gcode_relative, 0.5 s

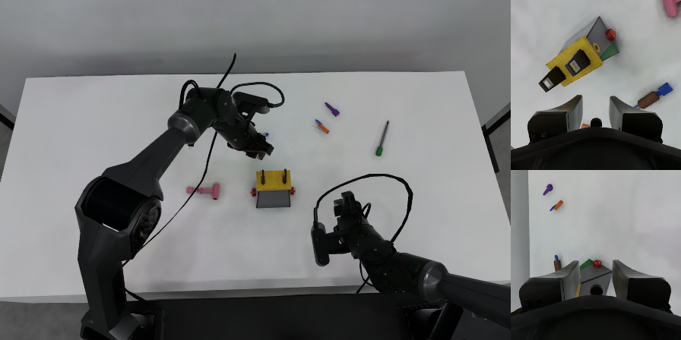R 239 -137 169, 64 10 -77, -74 -20 -64, 35. L 384 50 183, 1 -34 -94, 54 79 -28, 29. Camera 20 38 954, 38 2 -93, -1 -100 -2

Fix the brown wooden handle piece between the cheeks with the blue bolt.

T1 G91 G1 X0.0 Y0.0 Z0.0 A0.0 B0.0 C0.0 S35.9
T2 G91 G1 X15.7 Y6.1 Z0.3 A-2.0 B7.2 C18.8 S29.1
